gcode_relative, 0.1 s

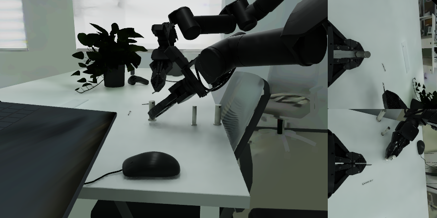R 534 -126 94, 10 59 -80, 98 -18 0, 3. L 517 28 36, 71 -32 -63, -41 -91 1, 19. Camera 399 873 258, 10 -97 -24, -99 -10 0

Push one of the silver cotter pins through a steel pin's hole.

T1 G91 G1 X0.0 Y0.0 Z0.0 A0.0 B0.0 C0.0 S0.0
T2 G91 G1 X0.8 Y-5.3 Z0.4 A0.0 B-0.2 C-2.9 S0.0
